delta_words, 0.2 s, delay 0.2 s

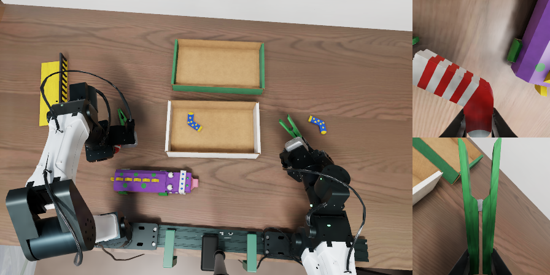R 261 772 239, -7 37 93, 74 -60 30, 15. L -271 831 233, -1 100 -3, 23 -3 -97, 18. Camera 925, 1 95 31, 100 -1 0

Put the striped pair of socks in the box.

R left 19 down 6 away 11 tipaway 3 ccw 12 tipright 7 close 15 L right 52 up 36 away 17 tipaway 3 cw 13 close 18
